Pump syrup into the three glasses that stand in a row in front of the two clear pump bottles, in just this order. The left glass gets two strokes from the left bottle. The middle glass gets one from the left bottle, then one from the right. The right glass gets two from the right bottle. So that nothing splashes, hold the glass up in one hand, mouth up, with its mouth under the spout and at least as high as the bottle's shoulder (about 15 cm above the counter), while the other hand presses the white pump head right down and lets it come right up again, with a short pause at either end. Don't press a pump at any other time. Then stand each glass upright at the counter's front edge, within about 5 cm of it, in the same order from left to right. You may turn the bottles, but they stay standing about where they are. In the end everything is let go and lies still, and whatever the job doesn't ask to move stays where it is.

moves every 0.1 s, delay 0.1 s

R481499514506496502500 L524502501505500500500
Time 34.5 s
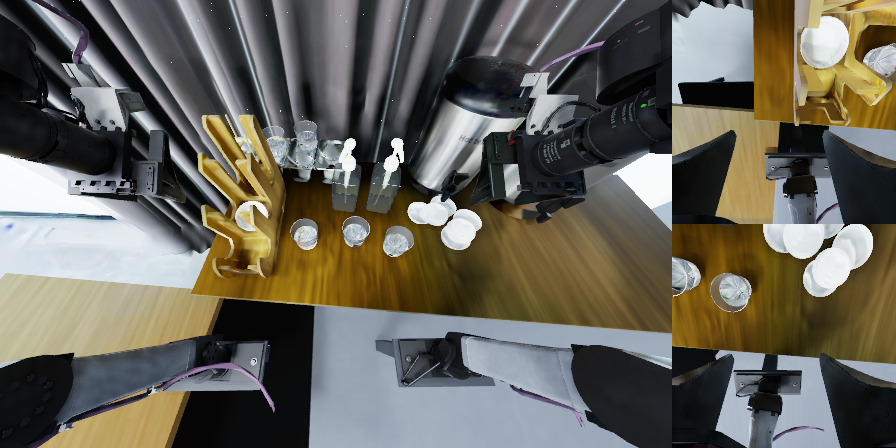C559 R575570307498590543600502502087 L416569307499588547600502499087

R461498528513491503500 L548503502510500500500
R446497536518488505500 L565502499514499499500
R441494533518489507500 L565499496516494498500
R440490530519489508492 L562500497516491498500
R440489530519489508491 L560503500516489498500
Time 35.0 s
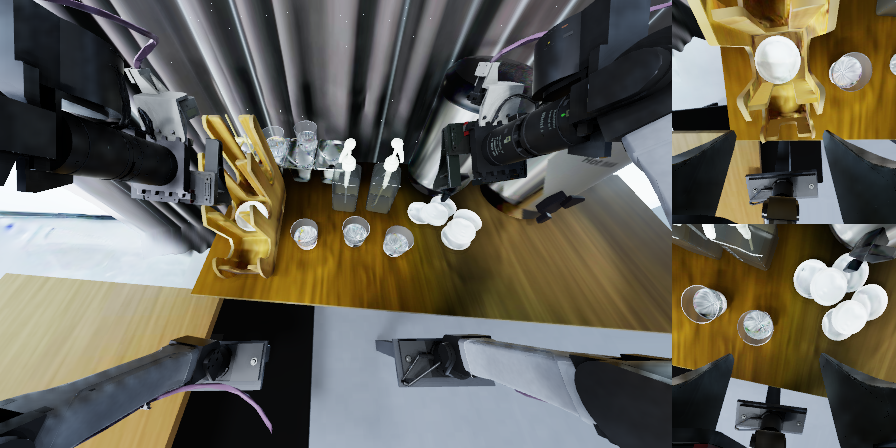C559 R556572324486579560598502520083 L443571308505579561599503489087

R441490529519489508479 L556508502516488498500
R442490529518489508484 L553511502518487498500
R445491528517489507471 L545523501519487498500
R447492528516490507478 L539532501521488497500
R450498527514490506467 L522545499520488498500
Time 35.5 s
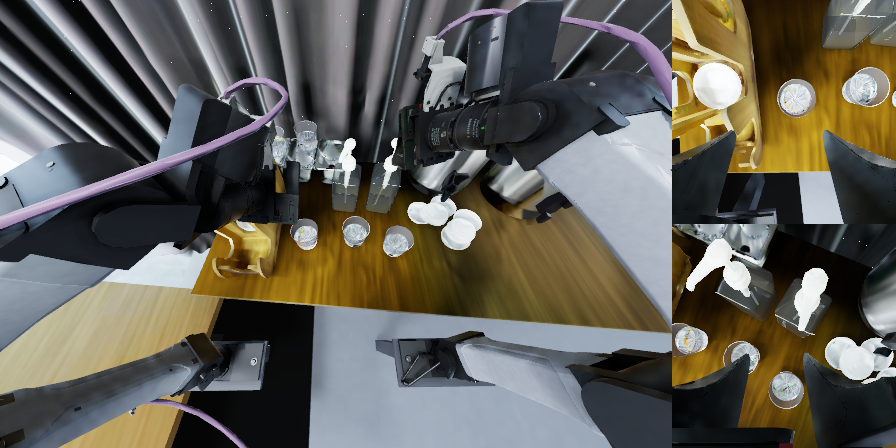C559 R532568339467556576593502538042 L472581309506563577600502491087

R452503527512490505478 L510552498519490499500
R453504526511490504467 L498557497517491500500
R453502526512489504478 L493559496516492501500
R468502516507492502493 L492561495514493502500
R483503505502495500500 L492563494514494503500
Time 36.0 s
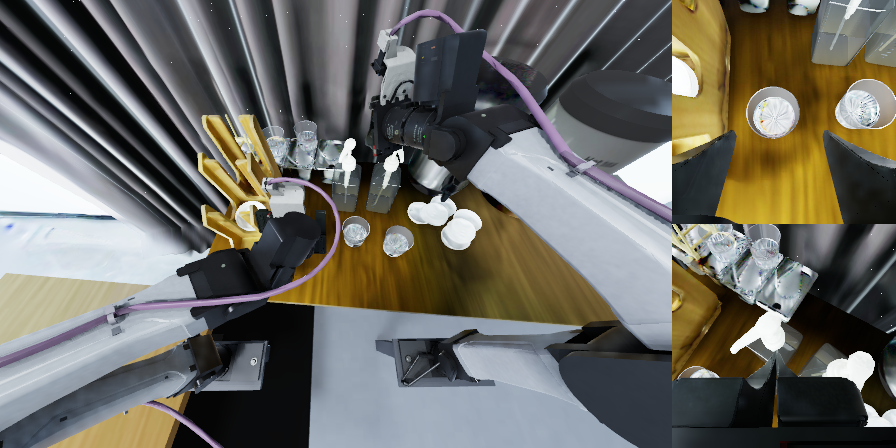C559 R516568350456540580588501548000 L478605309505544590600498496087

R493499500501497500500 L491543495508495505500
R494495499502498500500 L487525495502496508500
R494495499502498500500 L492501500503497504500
R494495499502498500500 L497496501503498501500
R496496500 L497498500502498502500
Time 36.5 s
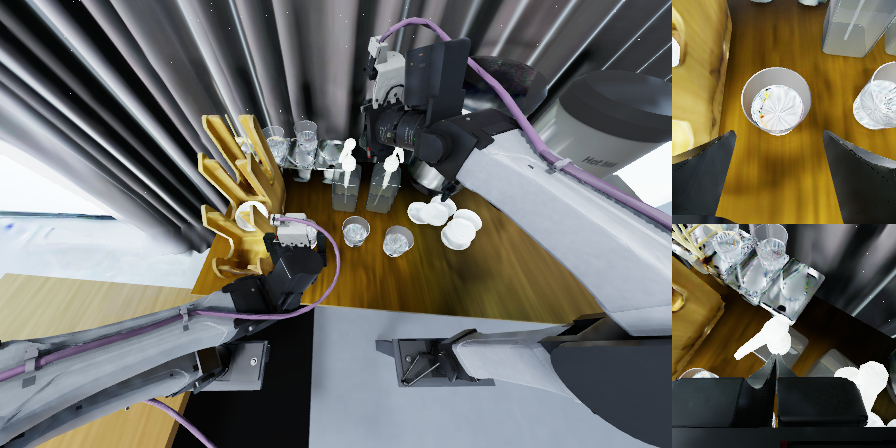C559 R513570351454541579587501550000 L476618308501537593600500499087

R497496500 L497498499
R498496501 L498499499
R499497500
R499497500
R499497500
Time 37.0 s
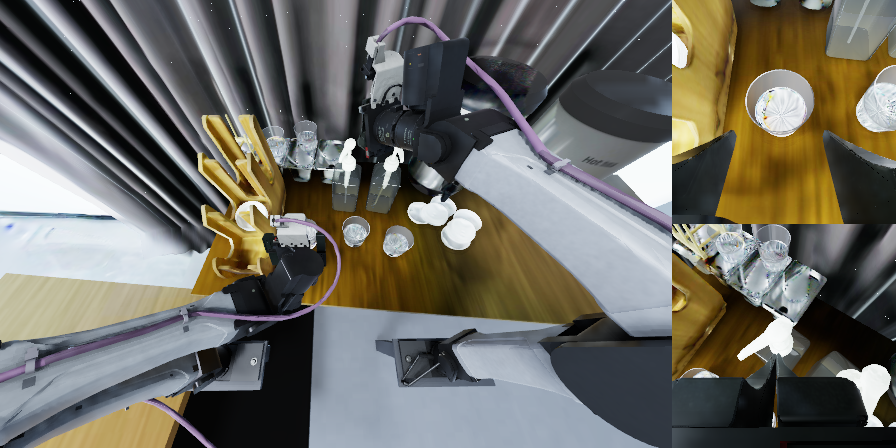C559 R513569351453540579586500551000 L475618308499535594600502501087

R500498500
R500498501
R501498501
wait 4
R500498500
hold
L500517501
L500534503
L497549502
L494553501497501503500
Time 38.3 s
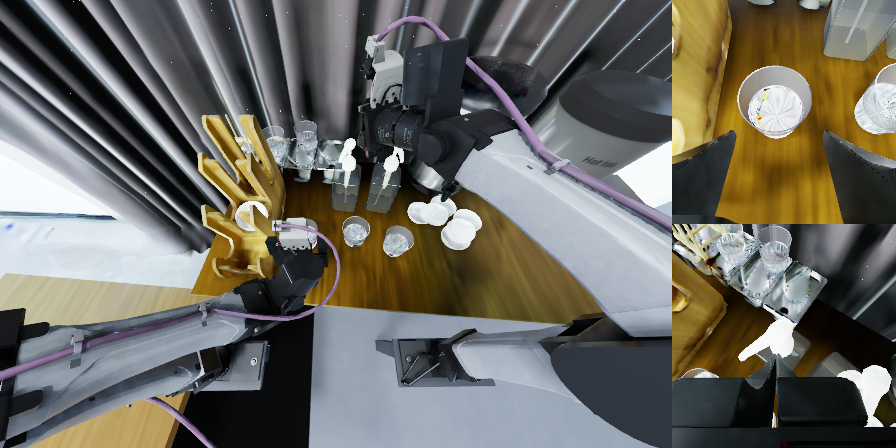C559 R512569351453540579586500551000 L477626308500533594600499501087

L495546508498501503500
L496541515497501503500
L496527524497501503500
L498515529497502502500
L504502530
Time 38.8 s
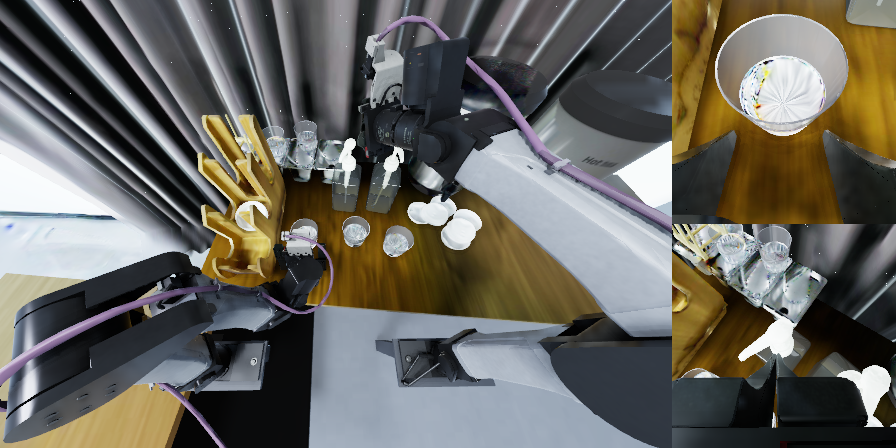C559 R512569351453539579586500551000 L473641314497535594600502503087

L509498528500503499500
L509498518500503499500
L507498512500503499500
L506498508
L506499507
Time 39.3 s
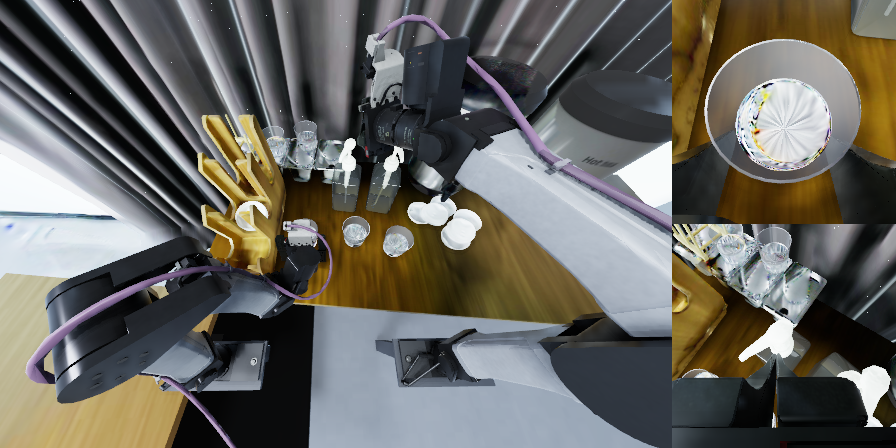C559 R512569351453539579586500551000 L474641319498535594600502501087

L505499507
L505499507
L504499506
L503498503
L502499502
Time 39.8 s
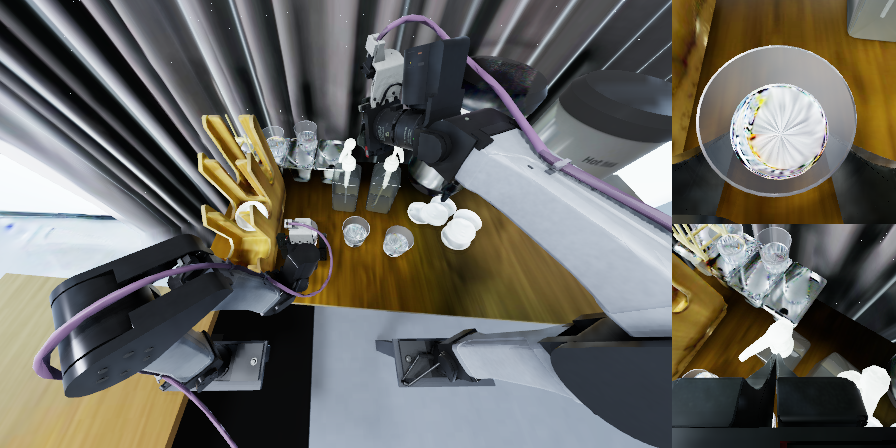C559 R512569351453539579586500551000 L475641320500535594600501500087

L501498501
L500498501
hold
hold
L500499500500499500465
L500499500500499500465
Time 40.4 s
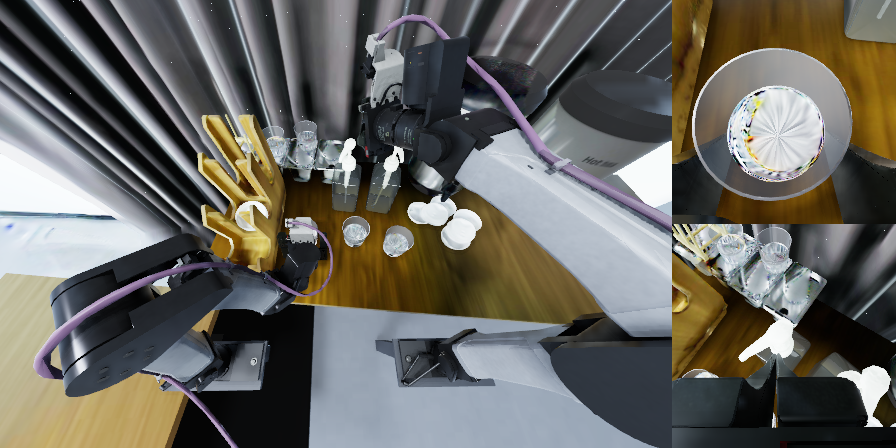C559 R512569351453539579586500551000 L475641321500536593600501499071

L500499500500500500481
L500499500500500500483
L500499500500500500483
L500499500500500500483
R498499505 L500487501
R497499510 L501475501
R497501509 L509462506501507498490
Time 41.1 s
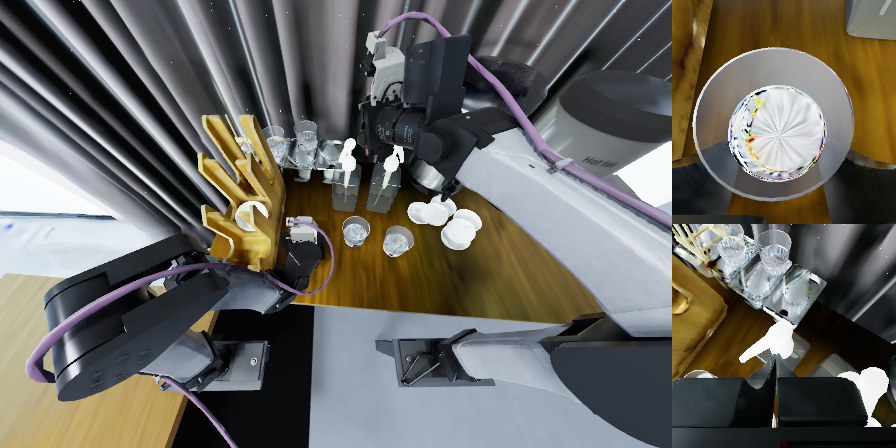C559 R512566352453537580586500551000 L474641319499539592600506499070

R498509506 L521449516504513495490
R500510503 L532444523505519494490
R500509502 L537447523505523495490
R500507502 L538454520504526497490
R500508502 L539457517503527498490
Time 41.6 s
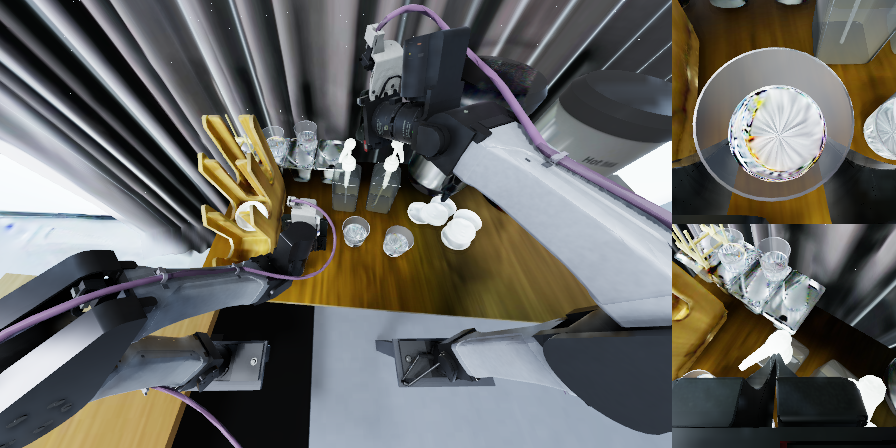C559 R511567353453537580586500551000 L482626326517540590598502481070

R500507501 L540458515504528497490
R501505501 L541457515505529496490
R501503500 L541459513505529495490
R501502500 L541462511505529496490
L537469515504526496490
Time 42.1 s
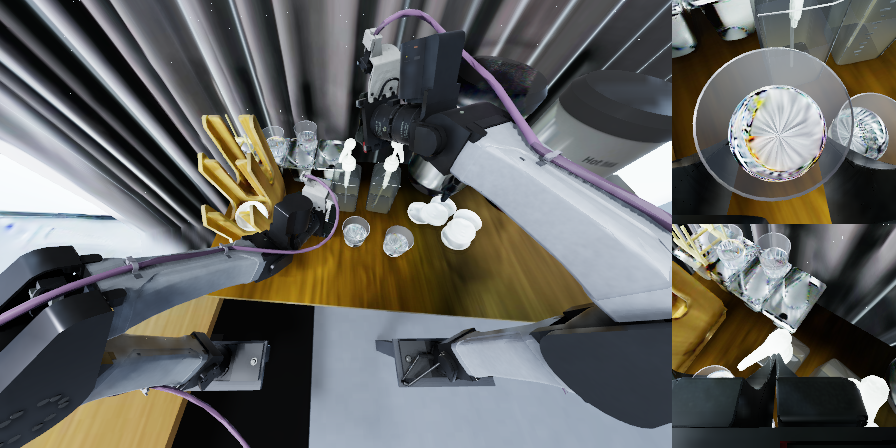C559 R511568353453539579586500551000 L493616332544540581588501452070

L532476520504522497490
L522486515503516498490
L515490506503511498490
L512490501503507498490
L510489502503505498490
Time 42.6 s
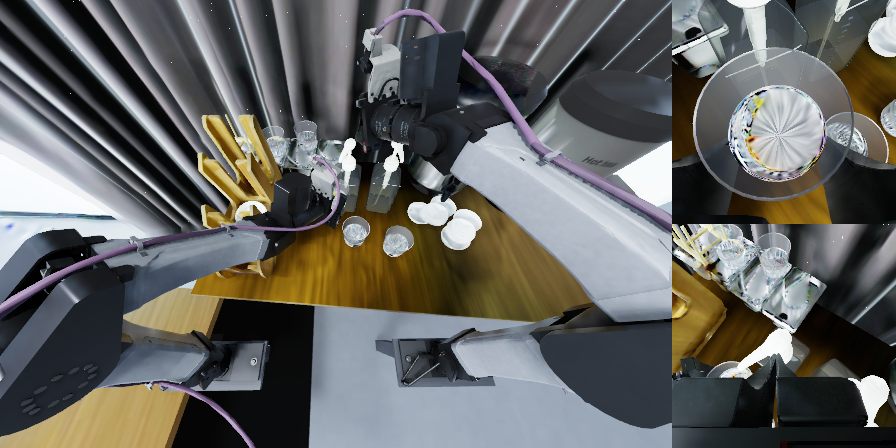C559 R511568353453539579586500551000 L499613336556539573579500439070

L508489503503504498490
L508489503503503498490
L506491503502502498490
L504494502
L502496501
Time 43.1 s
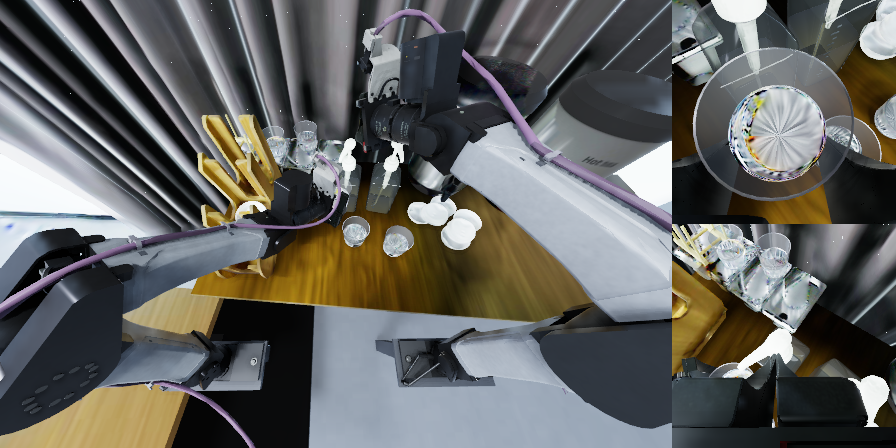C559 R511568353453539579586500551000 L501611337559537571577500436070

L501498501
L501498501
hold
hold
hold
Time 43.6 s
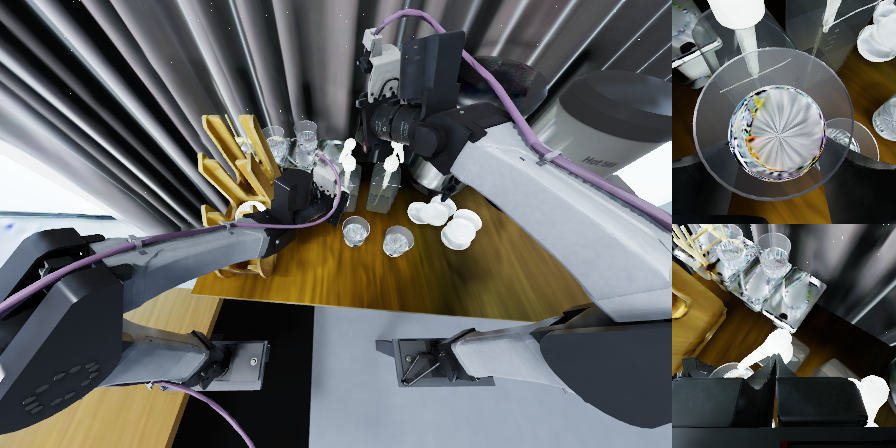C559 R511568353453539579586500551000 L501611337560537571577499436070

hold
R495504508 L501500504
R491506516 L503500508
R488505524 L505501511
R486498526 L504501511
R489498519504500502500 L501501507
R491507511504500502500 L499501504
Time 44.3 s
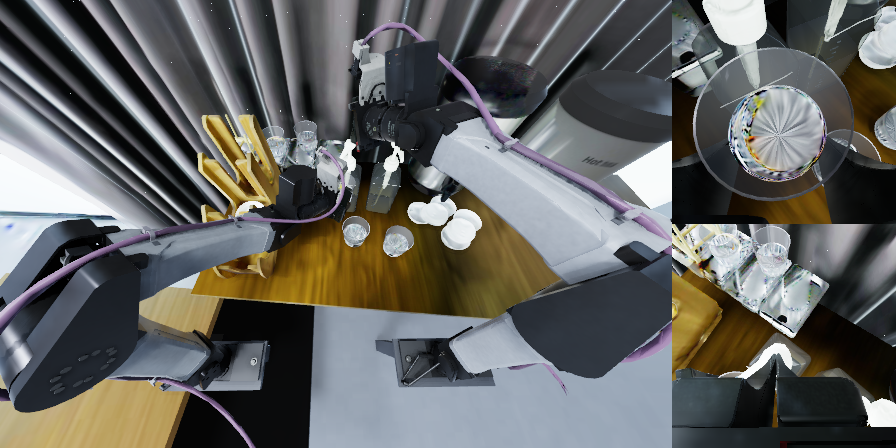C559 R508573361453541578586500551000 L503610341560536572577499436070

R495533503496500498500 L498502501
R498561497486500494500 L498502500
R501579492480500491500 L498503500
R503600488475501489500 L498503500
R504612485472501488500 L498503500
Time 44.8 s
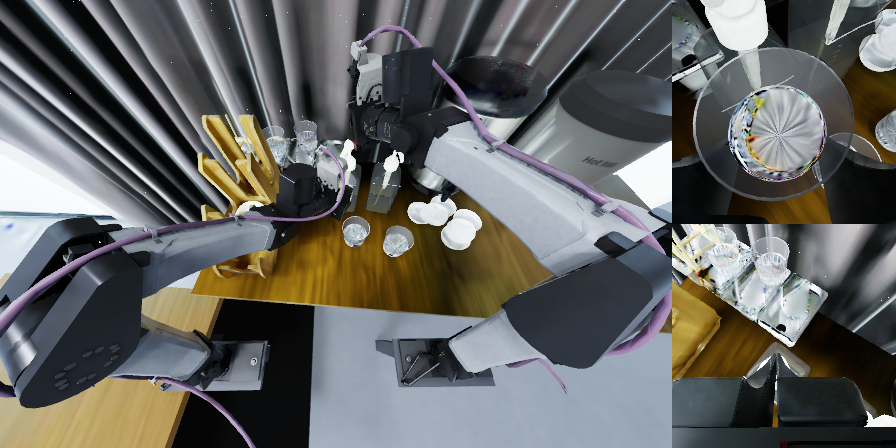C559 R507575362453539579586500551000 L503610341560535572577499436070

R506621481469501486500 L499502500
R508621478469501486500
R509618475469501486500
R511624471467501485500
R513631467465501484500
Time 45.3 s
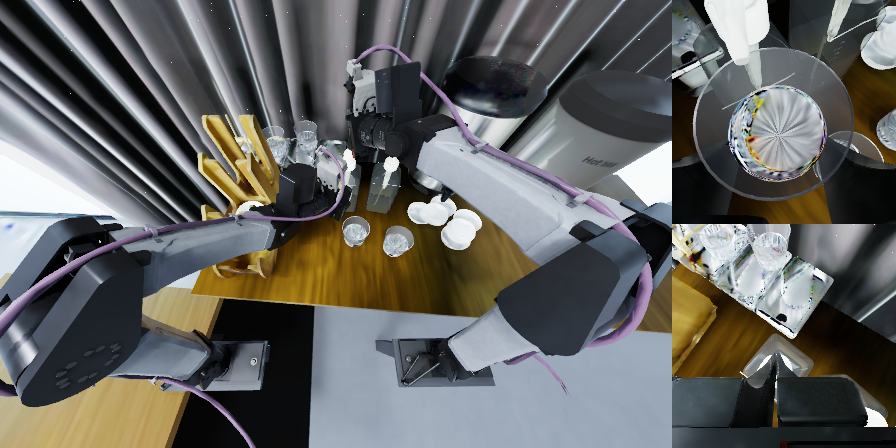C559 R507581362454544577586501551000 L503611341560536571577499436070

R515638462463501483500
R518648458460501482500
R520660452456501480500
R523671447453501478500
R523673445452501478500
R524675444451502478500
R524674444452502478500
R524674444452501478500
R518644458461501482500
R511613471470501486500
R507582480479501490500
R502550489487500494500
R500522494495500497500
R497495498502500501500
R497476498504500502500
R497458498506500502500
R497465497504500502500
R497477497503500501500
R498489497
